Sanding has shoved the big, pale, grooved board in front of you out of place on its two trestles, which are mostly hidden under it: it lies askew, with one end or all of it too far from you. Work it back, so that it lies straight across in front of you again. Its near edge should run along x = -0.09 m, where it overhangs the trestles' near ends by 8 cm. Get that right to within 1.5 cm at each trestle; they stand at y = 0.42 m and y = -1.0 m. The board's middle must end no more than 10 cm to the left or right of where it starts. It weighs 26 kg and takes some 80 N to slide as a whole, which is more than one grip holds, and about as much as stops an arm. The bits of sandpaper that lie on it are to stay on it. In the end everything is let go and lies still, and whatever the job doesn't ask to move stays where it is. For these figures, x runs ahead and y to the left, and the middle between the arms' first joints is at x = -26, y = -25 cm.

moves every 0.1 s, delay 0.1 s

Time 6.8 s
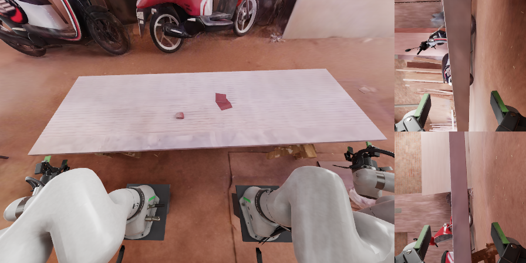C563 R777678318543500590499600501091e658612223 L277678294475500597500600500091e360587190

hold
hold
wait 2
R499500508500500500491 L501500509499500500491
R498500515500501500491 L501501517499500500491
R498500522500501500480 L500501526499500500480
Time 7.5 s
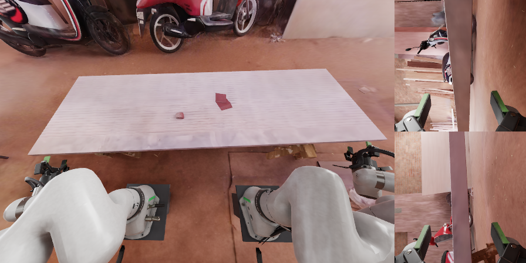C563 R776678320543499590500600501082e658612225 L276677295475500597500600500083e360588190

R499500526499501500489e503495520 L501502533500501500488
R501501523499502500476e503494522 L500503532500501500476
R502502520498501500487 L498504529499500500486
R503501514498500500475 L495504521499499500475
R504500509499500500487 L494503514499498500486
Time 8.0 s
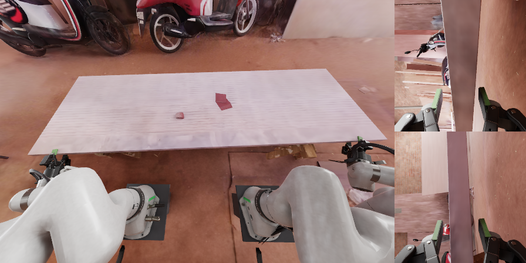C563 R775677329543500590500600500052e659610230 L278677305478500597500600500052e358590193

R504501503500501500475 L494503509500498500475
R503502500500501501487e502494509 L494503506500498500486
R503503499500501501460e502493509 L494503505500498500460
R502501500499500500466 L495501505500498501466
R503490500500499499468 L494491506502498502468e495492510
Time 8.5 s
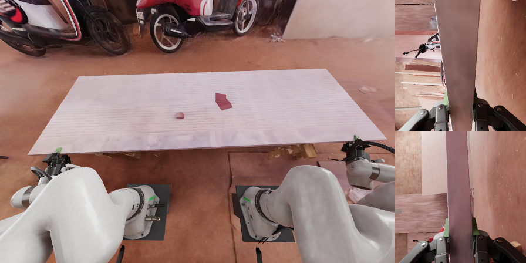C563 R775678330544499590500600501032e659609233 L277678306477501597501600499032e357591194

R504481500501499498469 L494482506503499503469e496488508
R504481500502499498469 L494482505503499503469
R504481500 L494482505503499503469
R504481500e502489500 L494482505503499503490
R504481500e502489500 L494482505503499503490
R504481500 L494482505503499503490
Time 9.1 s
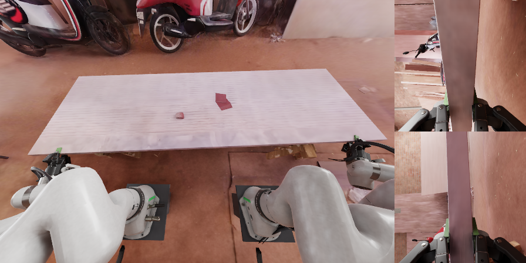C563 R775678330544500590500600500032e659608234 L277678306477500597501600500032e357590194

R504481500502499498490 L494482505503500503490
R504481500502499498490 L494482505503500502490
R504482500502499498490 L495482505503500502490
R504482500503499498490 L494482505503500502490
R504482500503499498490 L494482505503500502490
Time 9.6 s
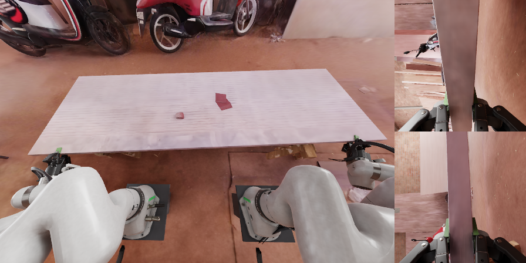C563 R775678330544500590500600500032e660607234 L277678306477500597500600500032e356589195

R504481500503499498490 L495482505503500502490
R504481500503499498490 L494482505503500502490
R504482500503499498490 L494482505503500502490
R504482500503499498490 L494482505503500502490
R504482500503499498490 L495482505503500502490
R504481500503499498490 L494482505503500502490
R506480501503499498490 L497482503503501502490
R508479503503499498490 L499481501503501502490
R508479503503499498490 L499481501503501502490
R508479503503499498490 L499481501503501502490
R508479503503499498490 L499481501503501502490
R508479503503499498490 L499481501503501502490
R508479503503499498490 L499481501503501502490
R508479503504500498490 L499481501503501502490
R508479503504500499490 L499481501503501502490
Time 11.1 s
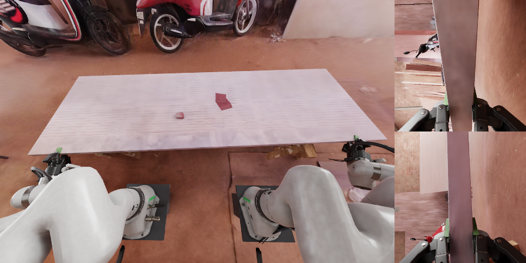C563 R775678330543500590501600499032e660607235 L277678306477501597500600499032e356589196

R508479503504500499490e501494504 L499481501503501502490
R508479503504500499490 L499481501504501501490
R508479503504500499490 L499481501504501501490
R508479503504500499490 L499481501504500501490
R508479503504501499490 L499481501504500501490
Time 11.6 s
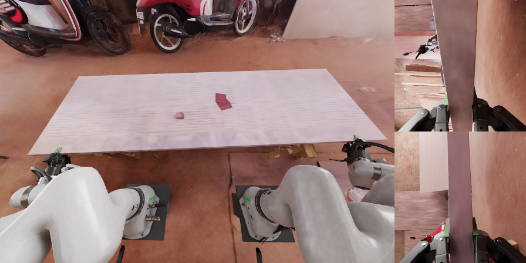C563 R775678330542500591501600499032e660607235 L277678306478501597499600499032e356588196

R508479503504501499490 L499481501504500501490
R508479503504501499490 L499481501504500501490
R508479503504501499490 L499481501504500501490
R508480493505500499490 L493480506504500501490
R508481484505500499490 L488478511505501502490
R508482476505499499490 L483477514505501502490
R508483469506499499490 L479476518505501503490
R507484465506499499490 L477475520505500502490
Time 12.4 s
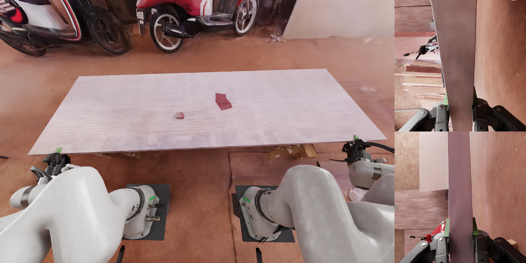C563 R775678330541500591502600499032e660607236 L277678306479501598499600499032e355588197

R507485461506500499490 L475475521505500502490
R507486458506500499490e502490478 L473475522505500502490
R506487456505501500490e502488477 L472474523505500502490
R506486454505501500490e503485475 L472475523505499501490
R505486452505502500490 L471473524505500501490e492504517
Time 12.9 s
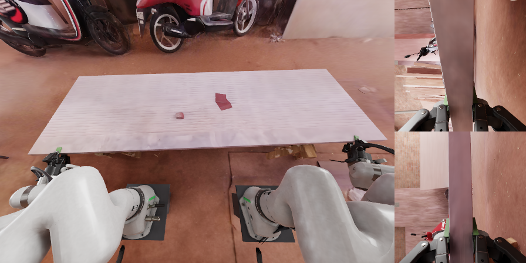C563 R774678329539499592502600500032e660607236 L277678307480500598498600499032e355588198

R505489451505502500490 L471472524505500501490
R505490451505503501490 L472473524505499500490
R505490451505504501490 L472470524505499500490e493501515
R505491449505504501490 L472470524505499500490
R504489448505505501490 L472471524505499499490
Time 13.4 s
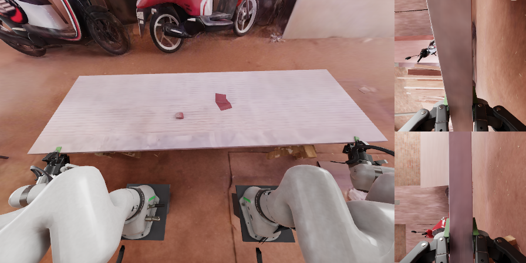C563 R773678327538499593503600500032e660605236 L276678308481501598496600499032e354588200

R504491447505505501490 L472468523505499499490
R504491446504505501490e502482465 L472466524506499499490e494500513
R503491445504505500490e502481465 L472468524506499499490
R503492444504505500490 L472468524506499498490
R503492444504506500490e501482463 L472469523506498498490
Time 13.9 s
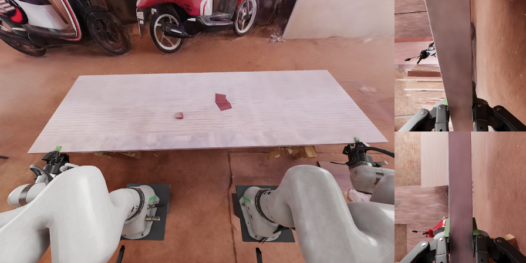C563 R773678326538499593502600500032e660604234 L275678309482501598495600498032e353587202

R502491442504506500490 L471468524506498498490
R502491441504506500490 L472471524506498498490
R503492442504506500490 L472469523506498498490
R503494442504506500490 L473469522507498499490
R503495442504506500490e499488462 L474469522507498499490
